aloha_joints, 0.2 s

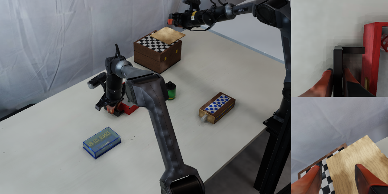R joints -1 116 -81 -11 -1 43, 580 -310 191, 88 -3 -47, -26 -85 -45, 37. L joints -13 141 -114 3 60 -29, 487 131 21, 16 2 -99, 11 -99 0, 10. Camera -301 715 870, 56 -54 -63, -70 -72 0
[-0.222, 2.467, -1.982, 0.061, 1.049, -0.498, 0.10, -0.019, 2.029, -1.421, -0.197, -0.021, 0.758, 0.37]

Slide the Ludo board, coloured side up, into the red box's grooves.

[-0.222, 2.467, -1.982, 0.061, 1.049, -0.498, 0.00, -0.066, 2.017, -1.283, -0.238, -0.257, 0.961, 0.36]
